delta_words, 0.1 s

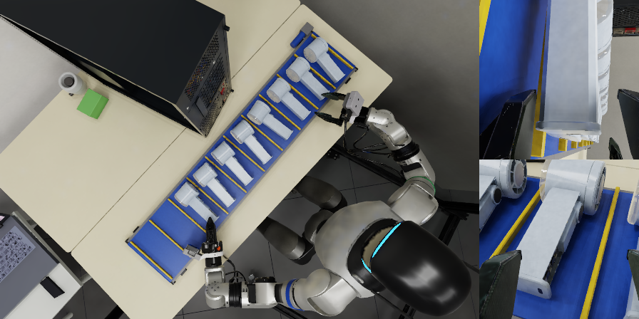R 251 777 213, -88 31 35, 37 2 93, 56. L -91 808 -147, -10 21 97, 7 -97 22, 43. Camera 867, 0 100 6, 100 0 0

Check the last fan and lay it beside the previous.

R right 0 tipaway 0 L right 19 up 2 near 21 cw 3 tipleft 1 open 1
